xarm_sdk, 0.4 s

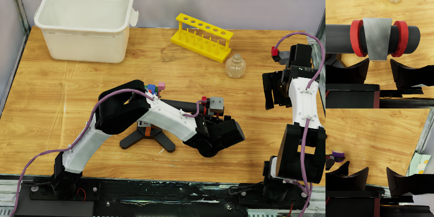R 239 -325 158, 56 9 -82, 17 -99 1, 55. L 206 -125 46, 87 -10 -49, -10 -99 2, 68. Camera -668 0 1199, 64 2 -77, 3 -100 0
right.set_servo_cartesian([238.9, -324.8, 157.5, 179.6, -34.8, 10.0])
right.set_gripper_position(523)
left.set_servo_cartesian([206.4, -124.6, 46.0, 177.4, -60.7, -3.3])
left.set_gripper_position(649)

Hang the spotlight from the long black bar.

right.set_servo_cartesian([238.9, -324.9, 157.4, 179.6, -34.7, 10.0])
right.set_gripper_position(528)
left.set_servo_cartesian([205.7, -124.3, 48.8, 178.3, -61.5, -4.0])
left.set_gripper_position(652)
